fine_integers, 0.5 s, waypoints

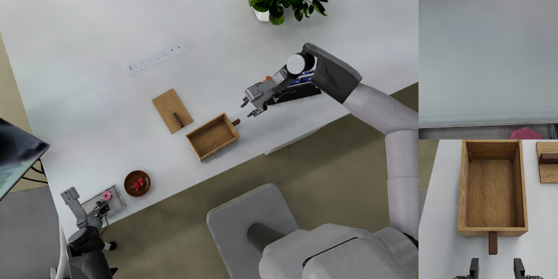R 520 -94 169, -6 60 -80, 99 10 0, 36. L 435 576 26, 43 5 -90, 11 -99 0, 27. Camera 283 172 1120, 20 -9 -98, -41 -91 0
52033,-9420,16869,-17437,-19352,-5810,3609,43458,57578,2551,-30312,-1733,-6977,2727

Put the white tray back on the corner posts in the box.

52004,-9397,16874,-17435,-19342,-5809,3752,43450,57582,2195,-30338,-1612,-6977,0
